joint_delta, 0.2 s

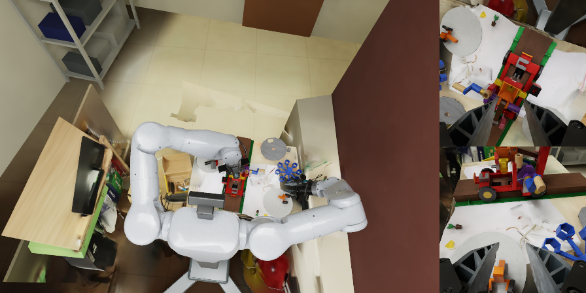R joints 27 -22 -89 -76 72 -42 51, 320 -361 112, 19 73 -66, 97 -25 0, 32. L joints -24 -80 25 -101 -27 10 -55, 328 -94 227, 3 -19 -98, -34 92 -19, 33. Camera -155 -47 1355, 48 3 -88, 10 -99 2

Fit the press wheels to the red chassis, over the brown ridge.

R489514498515499485504501 L499515494488491518510499
